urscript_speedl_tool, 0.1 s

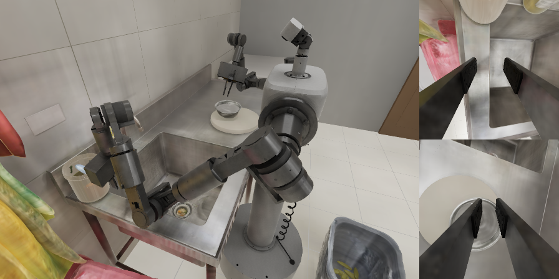R 101 496 1223, -27 93 -27, -96 -22 20, 20. L -341 575 565, -11 97 21, 37 -15 92, 42. Camera 1052, 0 56 83, 100 0 0

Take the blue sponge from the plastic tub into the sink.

speedl(in_tool([0.000, 0.000, 0.000, 0.00, 0.00, 0.00]), a=5) # right
rq_move(202) # right
speedl(in_tool([0.294, 0.011, -0.103, -0.44, 0.82, -0.19]), a=5) # left
rq_move(142) # left
